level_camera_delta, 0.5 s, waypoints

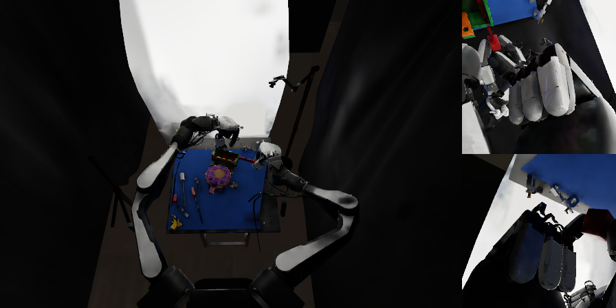R 115 1125 657, -81 54 22, -30 -7 -95, 18, tips 47 96 65, 49 51 71, 27 75 4, 40 74 -11, 54 71 -26. L -10 1039 687, 41 68 -61, 81 4 59, 15, tips 31 -95 70, 28 -56 72, 13 -73 13, 26 -76 -3, 41 -77 -15. Camera 1206, 0 85 53, 100 0 0

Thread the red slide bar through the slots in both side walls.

R482500506500502500482t500500500i500500500 L500501500500500500505t500501500i500499500m500500500
